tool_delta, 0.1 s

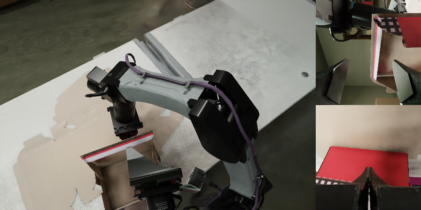R -94 610 189, -12 97 -19, 94 17 29, 0. L -52 467 107, -23 1 97, -1 100 -1, 78. Camera 685, 0 89 46, 100 0 0

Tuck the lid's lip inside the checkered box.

R499500500500500500500 L495502497502497500501
